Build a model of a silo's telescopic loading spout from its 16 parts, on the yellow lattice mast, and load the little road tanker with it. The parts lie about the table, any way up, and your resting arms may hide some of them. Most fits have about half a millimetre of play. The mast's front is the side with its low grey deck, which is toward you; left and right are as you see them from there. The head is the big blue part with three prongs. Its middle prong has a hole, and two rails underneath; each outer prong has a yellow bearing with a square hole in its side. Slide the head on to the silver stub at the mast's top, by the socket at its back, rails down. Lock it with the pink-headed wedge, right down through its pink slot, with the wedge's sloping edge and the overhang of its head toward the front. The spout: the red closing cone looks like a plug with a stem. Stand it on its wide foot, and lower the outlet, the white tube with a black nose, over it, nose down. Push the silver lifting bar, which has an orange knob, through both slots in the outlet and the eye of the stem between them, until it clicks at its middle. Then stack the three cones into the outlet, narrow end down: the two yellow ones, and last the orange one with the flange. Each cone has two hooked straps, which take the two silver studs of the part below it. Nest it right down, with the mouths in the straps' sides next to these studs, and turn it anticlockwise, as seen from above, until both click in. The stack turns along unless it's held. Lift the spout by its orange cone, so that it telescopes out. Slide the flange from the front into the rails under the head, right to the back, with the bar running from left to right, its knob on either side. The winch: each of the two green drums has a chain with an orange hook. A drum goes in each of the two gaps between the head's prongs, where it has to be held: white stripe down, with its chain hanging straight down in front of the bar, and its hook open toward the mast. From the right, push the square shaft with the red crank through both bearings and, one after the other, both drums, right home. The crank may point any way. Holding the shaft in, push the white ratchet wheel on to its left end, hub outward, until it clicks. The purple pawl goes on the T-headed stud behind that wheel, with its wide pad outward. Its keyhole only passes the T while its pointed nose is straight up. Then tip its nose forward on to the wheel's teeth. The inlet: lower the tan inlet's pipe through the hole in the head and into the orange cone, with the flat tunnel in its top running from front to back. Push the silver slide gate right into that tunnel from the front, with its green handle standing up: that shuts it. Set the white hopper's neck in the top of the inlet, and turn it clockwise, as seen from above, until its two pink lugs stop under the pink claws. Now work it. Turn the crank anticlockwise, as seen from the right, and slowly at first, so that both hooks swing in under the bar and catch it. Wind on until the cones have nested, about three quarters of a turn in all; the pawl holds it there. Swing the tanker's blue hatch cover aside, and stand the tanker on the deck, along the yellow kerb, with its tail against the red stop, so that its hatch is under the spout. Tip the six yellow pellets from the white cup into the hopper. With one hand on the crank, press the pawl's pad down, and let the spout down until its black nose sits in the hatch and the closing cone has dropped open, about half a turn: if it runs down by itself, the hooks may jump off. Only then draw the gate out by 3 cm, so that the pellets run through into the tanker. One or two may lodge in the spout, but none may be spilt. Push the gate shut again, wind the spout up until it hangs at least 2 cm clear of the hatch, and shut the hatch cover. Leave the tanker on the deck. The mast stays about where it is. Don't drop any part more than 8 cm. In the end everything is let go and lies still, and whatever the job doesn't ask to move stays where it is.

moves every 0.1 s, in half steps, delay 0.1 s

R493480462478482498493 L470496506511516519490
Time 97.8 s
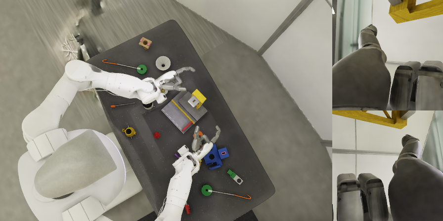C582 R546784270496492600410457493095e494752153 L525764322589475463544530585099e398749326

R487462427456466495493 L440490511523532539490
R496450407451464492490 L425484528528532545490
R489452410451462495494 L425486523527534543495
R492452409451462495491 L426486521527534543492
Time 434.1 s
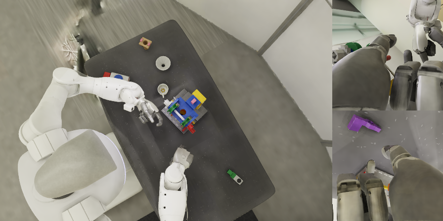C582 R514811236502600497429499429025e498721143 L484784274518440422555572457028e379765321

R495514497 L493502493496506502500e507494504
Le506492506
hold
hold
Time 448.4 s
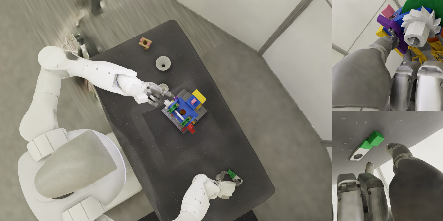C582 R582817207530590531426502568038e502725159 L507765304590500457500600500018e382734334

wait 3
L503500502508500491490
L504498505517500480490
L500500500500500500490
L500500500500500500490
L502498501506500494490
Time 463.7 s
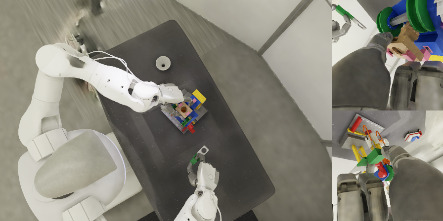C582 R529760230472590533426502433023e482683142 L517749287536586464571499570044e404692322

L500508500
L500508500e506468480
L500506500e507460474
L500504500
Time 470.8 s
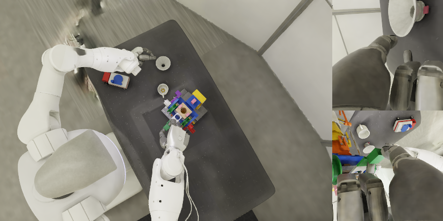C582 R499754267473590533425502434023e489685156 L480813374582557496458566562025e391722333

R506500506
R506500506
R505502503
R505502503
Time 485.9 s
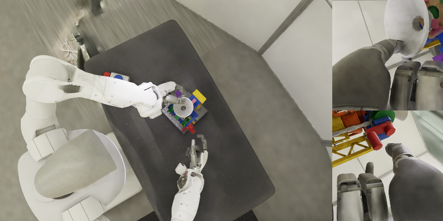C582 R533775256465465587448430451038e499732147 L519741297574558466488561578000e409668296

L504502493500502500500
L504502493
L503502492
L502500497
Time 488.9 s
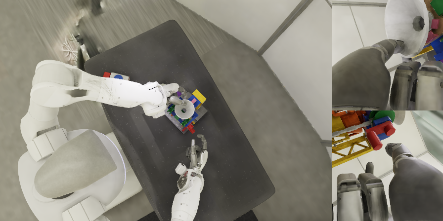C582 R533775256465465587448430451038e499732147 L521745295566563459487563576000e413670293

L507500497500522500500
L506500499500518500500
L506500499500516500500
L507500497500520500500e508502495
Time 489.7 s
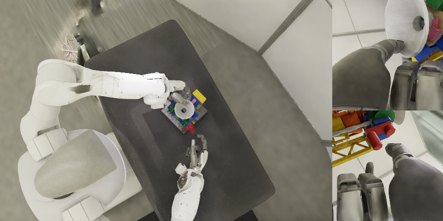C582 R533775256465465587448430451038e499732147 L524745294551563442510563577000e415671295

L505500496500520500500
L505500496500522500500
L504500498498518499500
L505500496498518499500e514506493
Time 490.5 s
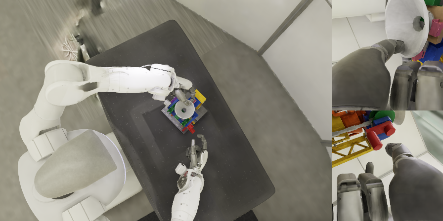C582 R533775256465465587448430451038e499732147 L526745292532563429531564571000e419676296

L503500495500520500500
L503500495500518500500
L504500493500520500500
L503502495500520500500
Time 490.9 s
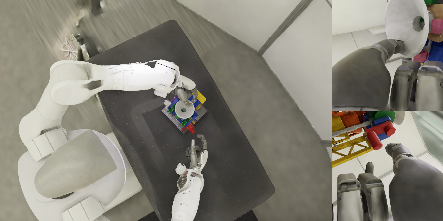C582 R533775256465465587448430451038e499732147 L527745291521563425541564565000e422679297

L503502495500518500500
L503500495500518500500
L503500492500518500500
L503500492498518499500
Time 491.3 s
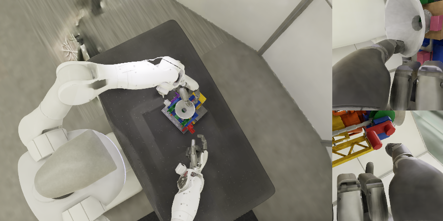C582 R533775256465465587448430451038e499732147 L527746291511563423550563559000e425682297

L502500494498512499500
hold
L500500500
hold
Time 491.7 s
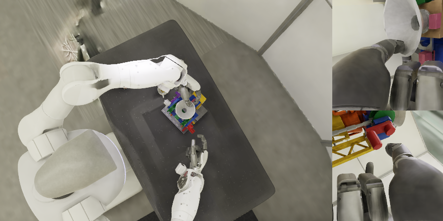C582 R533775256465465587448430451038e499732147 L528746290506563422554563556000e427684298

hold
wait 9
L499500502500494500518
L498500503500488500518
L497492512502490501513
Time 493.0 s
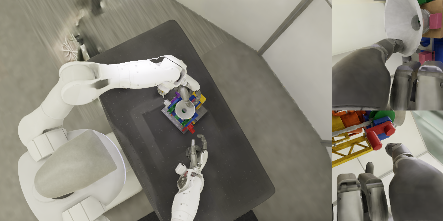C582 R533775256465465587448430451038e499732147 L527746290508562422552564557009e426684298

L498484522
L498482525
Re494516491 L496482524
Re495518490 L498484522
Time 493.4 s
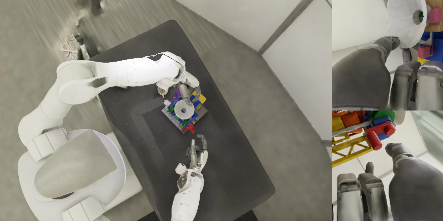C582 R533775256465465587448431450038e499732147 L527743294510563423551563558015e425683298

R500504504 L489492521
R495498511 L480500520
R494496513 L479502522
R494496513 L480502520
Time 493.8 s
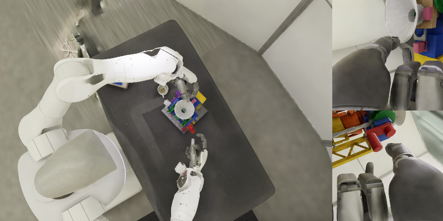C582 R532774257465465587448430451038e498734146 L524741298510563423550564558015e423682300

R494496513 L478502519
R494496513 L478502519503500499500
R495496511e497512498 L479506517
R496498509e498514496 L479510517503498499500
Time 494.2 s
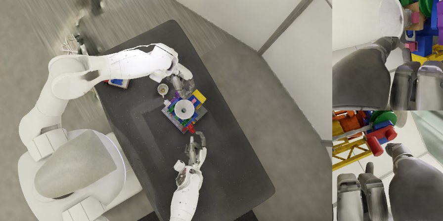C582 R531773260465464587448431450038e498734147 L520742301510563423551563559015e419680302

R497502508 L477510516
R496498509 L477510516504498498500
R495498508 L477510516
R496496509 L479510515
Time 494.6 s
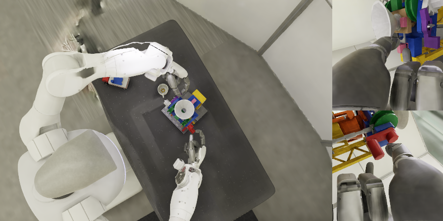C582 R530773262465465587448430451038e498736147 L515744304511565425551562560015e415678304

R496496509 L479510515503498499500
R496498509 L477510516
R496500507 L485506512
R497498505500500500495 L485506512501498498509
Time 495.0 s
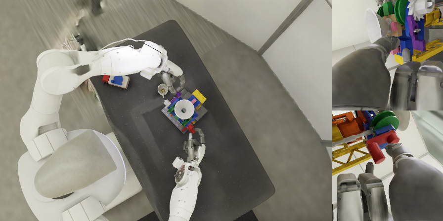C582 R529772263465465587448430451038e498736148 L510747307512565425551561561015e412677305

R500498504500500500495e498512496 L481510514504496498509
R500498504500500500494e498512496 L480512516504496498505
R498504503 L479512515504498498500
R497500505 L477512516
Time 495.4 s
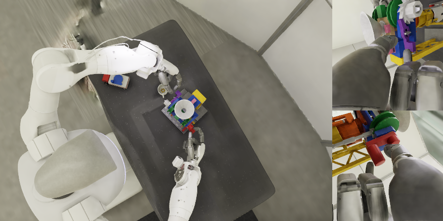C582 R529772264465464587448431450032e498737148 L506749309514567427551559563023e409676306

R497500505 L480512516504498498500
R500500504 L480512516504496498500
R498498506 L479512515
R498500503 L485506512503498499500
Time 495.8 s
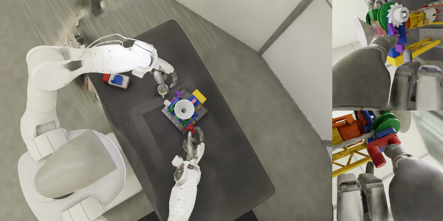C582 R528771265465464587448431450031e498737148 L502752312515568428550557565023e405675308

R499500502500500500495 L486508510504498498509
R500500500500502500495 L482512512504496498509
R500500500500502500492 L479514515504496498505
R500502500500500500492 L479512515505496496500e475502517
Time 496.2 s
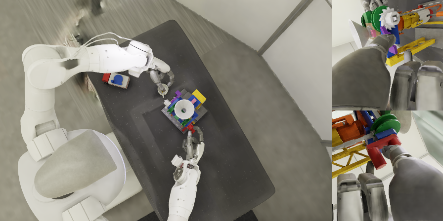C582 R528771266465464587448431451024e498737148 L498754314517569430550555567031e402674309

R502502501500500500492 L479512515504496498500e475504517
R500500500500500500493 L480512516504496498500
R500500500499500502494e496510495 L480514516
R500500500499500502495e496510495 L479514515504498498500
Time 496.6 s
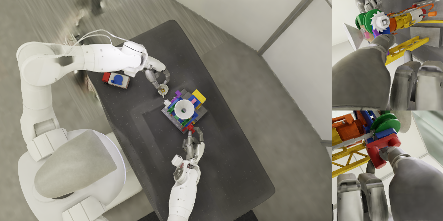C582 R528771266465464587448431451016e498737148 L494757317520571432550552569031e398675311

R500502500500500500495 L486508510
R500502500500500500506 L486508510502496497509
L481514514504496498509
L479516515504496498505
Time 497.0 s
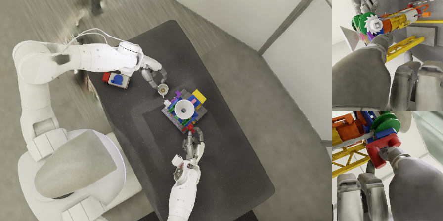C582 R528771266465464587448430451016e498738148 L490759319522572434549550571036e394675312

L480514513505496496500e473508516
L480514513505496496500e472510518
L479514515504496498500
L479514515504496498500
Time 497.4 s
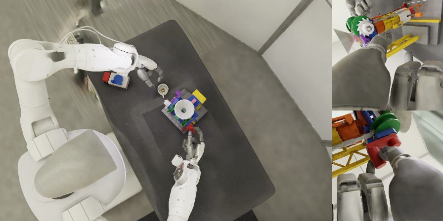C582 R528771266466464587448430451016e498739148 L486762321525573437549547574038e390676315

L481514514505496496500
L486508510
L486508510503496499509
L482514512504496498509
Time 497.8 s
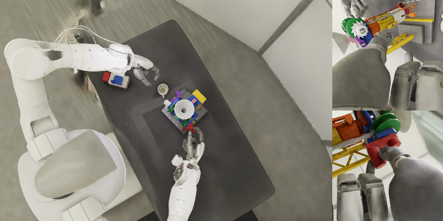C582 R528771266466464587448430451016e498739148 L482765323528574439548544576040e387676316

L480516513505496496505e474512514
L480516513505496496500e472512513
L480514513504496498500
L480514513504496498500
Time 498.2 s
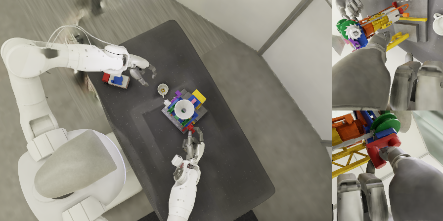C582 R528771266466464587448430451016e498739148 L478768326531575442547541578046e383678318

L480514513505494496500
L478516512505494496500
L487510508
L487510508503498499509
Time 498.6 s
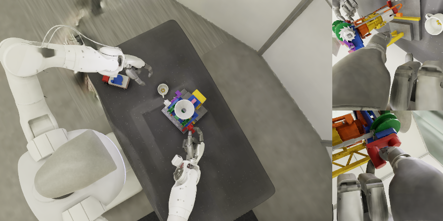C582 R528771266466464587448430451016e498739148 L474771328534576445545538581046e380678318

L481514511506496499509
L478516512505496496505
L479514510505496496500
L479516510504496498500
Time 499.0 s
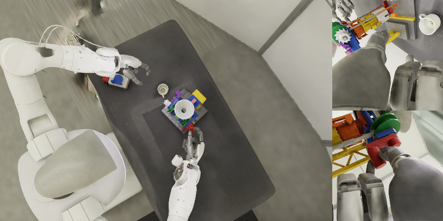C582 R528771266466464587448430451016e498739148 L470774330537577448544535583054e378679319

L480516513504496498500
L480516513504496498500
L479514510507496497500
Re496510495 L486508507e511488490
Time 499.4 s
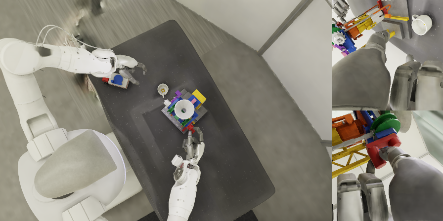C582 R528771266466464587448430451016e498739148 L465777332539578451543531585054e376680319

Re496510495 L487510508503496499509e515488491
L482514510504496498509
L477516509504496498505
L478516512504496498500e510494495
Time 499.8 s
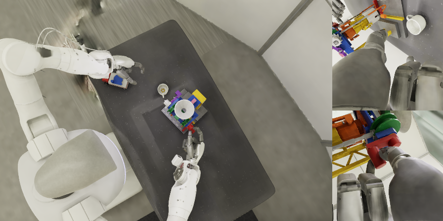C582 R528771266466464587448430451016e497740147 L462780333541579454541529587061e377679319

L478516512505496496500e519492493
L477516509506496499500
L477516509506496499500
L479516510507496497500
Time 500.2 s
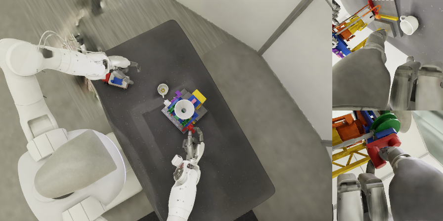C582 R528771266466464587448430451016e497740147 L457783335544579458539525588061e379678318

L486510507e520494494
L484510506501498498509e527492491
L480514509503496499509
L477516509506496499505
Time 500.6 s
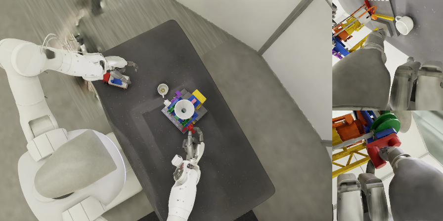C582 R528771266466464587448430451016e497740147 L453786337546580461538522590067e381678318

L477516509506496499500
L477516509504496498500e512504503
L477516509504496498500e512504503
L476516508506496499500
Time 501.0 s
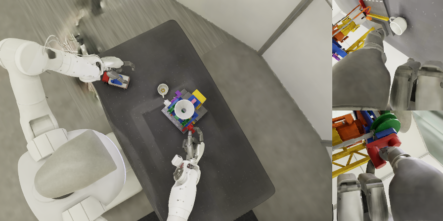C582 R528771266466464587448430451016e497740147 L449789338548580464536519591069e382679319

L476516508
L484512506
L484510506504498498509
L478512507506496499509
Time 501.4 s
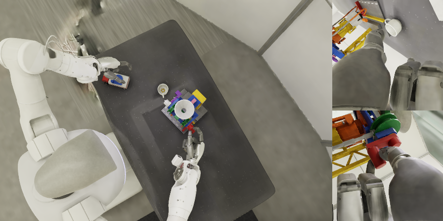C582 R528771266466464587448430451016e497740147 L445792339550580467535517592071e381681320

L477516506504496500505
L477516506504496498500
L476516508
L476514508503498499500
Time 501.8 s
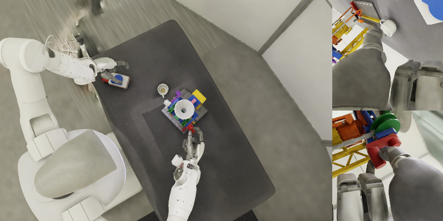C582 R528771266466464587448430451016e497740147 L440795341551581470533514594077e380683322

L476514508506496499500
L477516506506496499500
L485510505
L483510504503498499509e474512507
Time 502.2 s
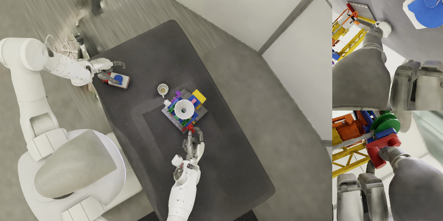C582 R528771266466464587448430451016e497740147 L435798342552581474531511594077e378686324

L478512505503498499509e468514508
L476514508503498499505
L476514508506498499500
L475514505
